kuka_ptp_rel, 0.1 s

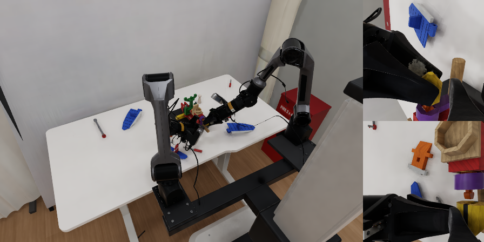R joints 42 106 -32 -29 -31 80, 240 -5 115, 32 67 -66, 4 -71 -70, 26. L joints -21 120 -33 69 -55 83, 229 38 93, 7 -86 -51, -5 51 -86, 25. Camera -392 449 840, 66 -33 -68, -45 -89 0

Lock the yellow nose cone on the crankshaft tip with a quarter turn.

R: GRIP(14.3)
L: PTP_REL {A1 0.07, A2 0.09, A3 -0.05, A4 -0.01, A5 -0.09, A6 0.07}
